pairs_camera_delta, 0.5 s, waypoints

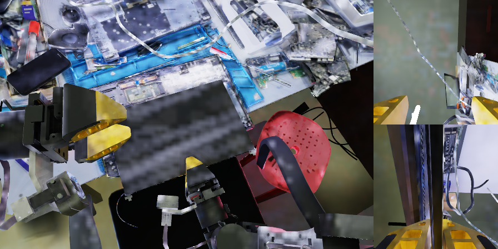R 8 84 573, -37 -87 34, 6 -38 -92, 8. L -85 1 327, 98 -10 15, -10 38 92, 56. Camera 591, 10 -38 -92

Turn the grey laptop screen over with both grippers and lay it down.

R: position x=-7 y=+3 z=+16 rotation rx=-0.2 ry=-0.4 rz=+0.8 grip=-8 | L: position x=+0 y=+0 z=+1 rotation rx=-0.2 ry=+0.0 rz=+0.0 grip=+1
